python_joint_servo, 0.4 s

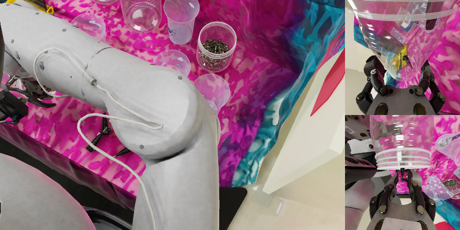R joints 8 -114 -24 -64 11 4 67, 295 199 159, 1 7 -100, 99 -11 0, 24. L joints 126 -65 -80 -102 121 37 5, 298 325 104, 99 9 -10, -3 -59 -81, 98. Camera 136 -182 946, 28 15 -95, 48 -88 0
right.servo_j([0.144, -1.982, -0.416, -1.124, 0.190, 0.063, 1.163])
right.gripper.move(0.024)
left.servo_j([2.194, -1.141, -1.399, -1.777, 2.115, 0.640, 0.087])
left.gripper.move(0.098)

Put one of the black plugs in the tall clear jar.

right.servo_j([0.132, -1.979, -0.405, -1.115, 0.184, 0.060, 1.167])
right.gripper.move(0.025)
left.gripper.move(0.057)
